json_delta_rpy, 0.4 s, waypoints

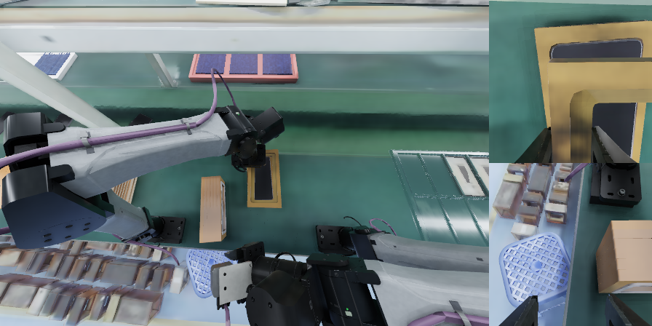R -63 48 161, -9 75 -65, 99 13 1, 40. L 233 2 110, 11 -14 -98, 1 -99 14, 22. Camera 57 9 568, 35 4 -94, 5 -100 -2

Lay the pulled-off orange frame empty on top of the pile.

{"right": {"position": {"x": -1.5, "y": -19.9, "z": -25.6}, "rotation": {"roll": -8.0, "pitch": -0.3, "yaw": 0.0}, "grip": 0.44}, "left": {"position": {"x": 8.4, "y": 7.4, "z": -38.4}, "rotation": {"roll": 8.3, "pitch": -0.5, "yaw": 3.2}, "grip": 0.00}}
